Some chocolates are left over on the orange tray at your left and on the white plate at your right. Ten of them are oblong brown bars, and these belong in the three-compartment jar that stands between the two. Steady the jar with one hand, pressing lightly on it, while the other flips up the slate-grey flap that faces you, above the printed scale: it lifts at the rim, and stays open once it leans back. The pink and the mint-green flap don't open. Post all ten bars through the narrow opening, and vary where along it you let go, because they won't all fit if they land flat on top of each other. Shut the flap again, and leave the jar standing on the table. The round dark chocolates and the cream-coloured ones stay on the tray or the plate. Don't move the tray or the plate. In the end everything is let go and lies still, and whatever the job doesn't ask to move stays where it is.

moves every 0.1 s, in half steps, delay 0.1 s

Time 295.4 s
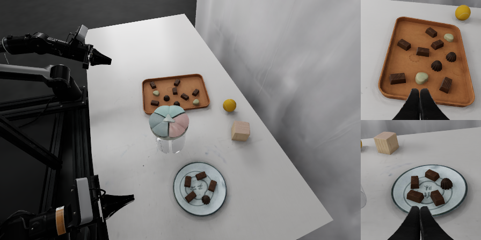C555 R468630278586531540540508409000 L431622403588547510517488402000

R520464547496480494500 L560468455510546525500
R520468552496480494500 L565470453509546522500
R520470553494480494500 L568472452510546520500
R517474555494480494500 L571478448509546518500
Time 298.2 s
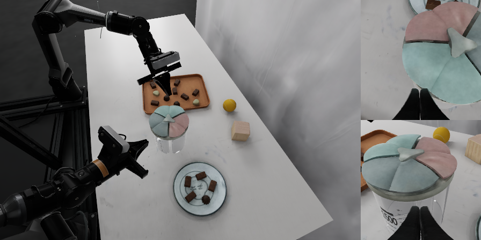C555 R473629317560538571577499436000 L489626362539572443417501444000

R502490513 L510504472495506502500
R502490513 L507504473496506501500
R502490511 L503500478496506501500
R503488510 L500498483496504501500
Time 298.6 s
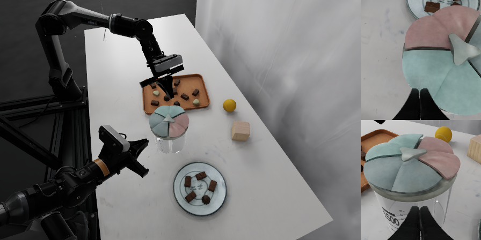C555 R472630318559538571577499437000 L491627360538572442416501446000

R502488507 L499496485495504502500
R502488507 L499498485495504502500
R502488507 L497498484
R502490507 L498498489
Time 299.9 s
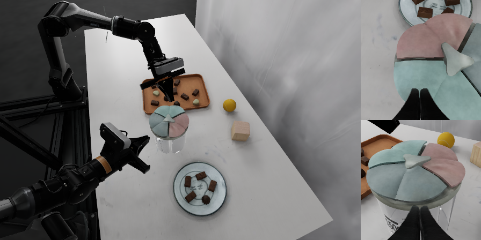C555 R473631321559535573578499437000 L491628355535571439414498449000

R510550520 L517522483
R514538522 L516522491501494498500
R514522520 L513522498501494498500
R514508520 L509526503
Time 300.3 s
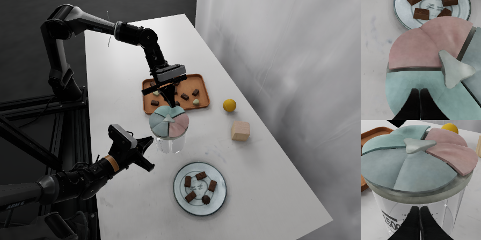C555 R475638325559536572578499437000 L493631352535571439414498449000

R513500517 L504530506
R511498512 L502530507
R507498509 L502524507
R504496506 L501526509
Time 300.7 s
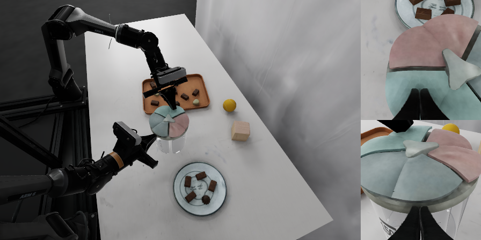C555 R477638327559536572578499437000 L493633352536570438414498449000

R502494505 L501524509
R502492505 L499526510
R502488505 L497526509
R503484503 L495526509
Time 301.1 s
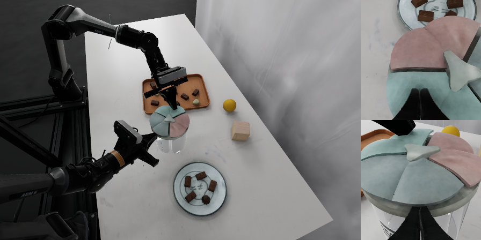C555 R478637328559536572578499437000 L494633352537569438415499448000

R503478503 L495526509
R502472505 L494526506
R506464508 L494524506
R507458509 L495522507
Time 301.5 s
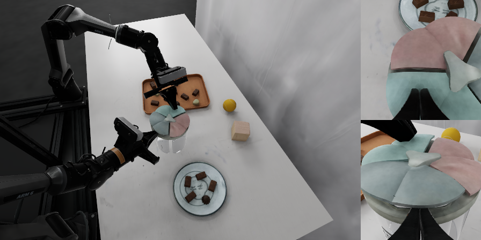C555 R479634329559536573578499437000 L494633352537569438415499448000

R512456513 L495522507
R520456515 L495522507
R528462518 L495522507
R529470519 L495522507
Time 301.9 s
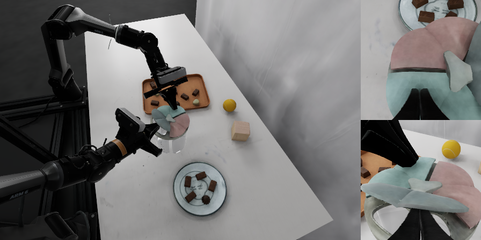C555 R482627333559535573578499437000 L494633352537569438415499448000

R524482515 L495522507
R523496512 L495522507
R520504509495500502500 L495522507
R519506507 L495522507
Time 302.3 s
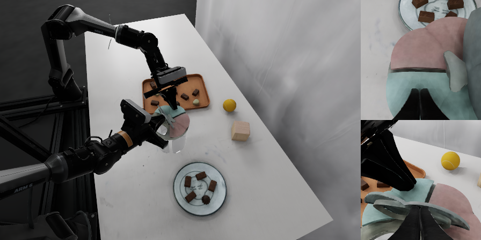C555 R486623336559534573578499438000 L494633352537569438415499448000

R517506506 L495522507
R515506505 L495522507
R513506505 L495522507
R516508503 L495522507
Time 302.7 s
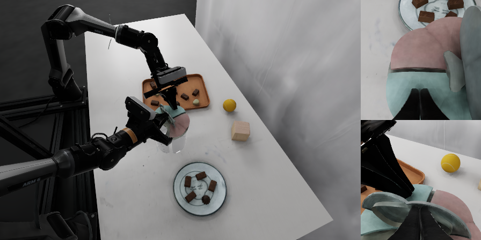C555 R488623338559534573578498438000 L494633352537569438415499448000

R514508503 L495522507
R511508500 L495522507
R506506496 L495522507
R504504495 L495522507
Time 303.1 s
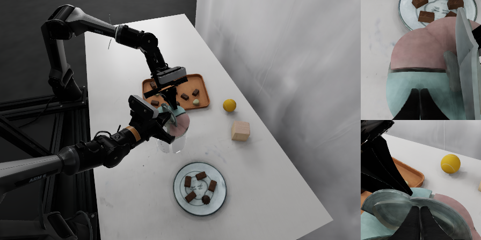C555 R489624339559535573578498438000 L494633352537569438415499448000

R502504494 L495522507
R502506494 L495522507
R502504494 L495522507
R501504496 L495522507
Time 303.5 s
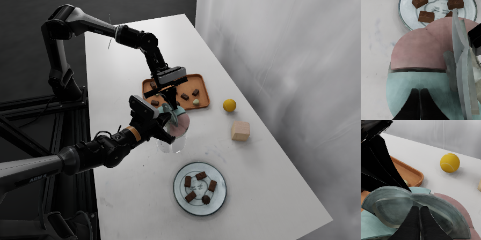C555 R490624339559535573578498438000 L494633352537569438415499448000

L495522507
L495522507
L495522507
R496496482499502504500 L495512507
R492492463497506509500 L495502507
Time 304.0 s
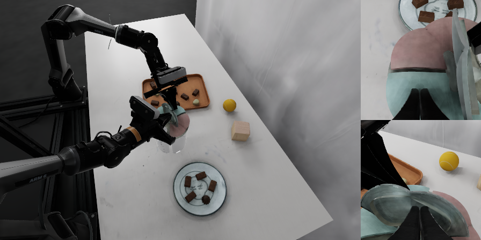C555 R490625338559537572578499437000 L494633352537569438415499448000

R502494446492516518500 L496480511
R514504435486524527500 L496458518
R527514435484530533500 L493456544507498505500
R532510439487534536500 L491458567508496503500
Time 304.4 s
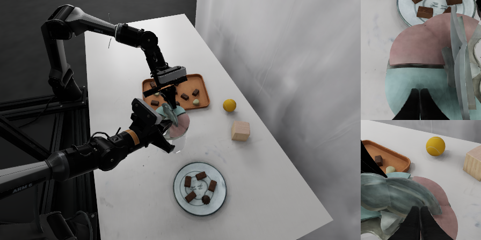C555 R492625329561549562570504429000 L493632354534572439414497448000

R520504460492522523500 L495466562504494499500
R517504464494522523500 L504478567508492501500
R518506462493524527500 L509492571509490503500
R515502469495520521500 L507492558509492503500
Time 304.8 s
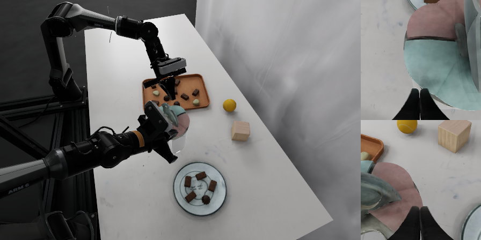C555 R495626323561560552560508420000 L492631363534575443416497446000

R514512467493522525500 L516504565511490504500
R515520463492526529500 L522516569514488507500
R512518470494522523500 L520512558511488506500
R511524468493526525500 L523516563514486509539
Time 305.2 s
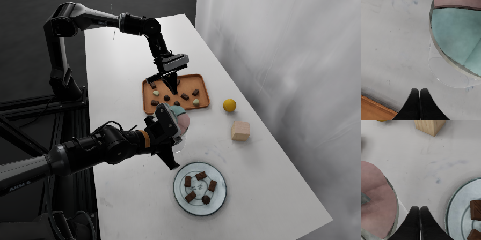C555 R498628316558571540545512412000 L494635374533580450419497441000

R513528464493528527500 L527520569516484510539
R511522470493524521500 L523512555513488506528
R510528465491526520540 L523518561514484507508
R513534462490530522540 L526522566516484508500
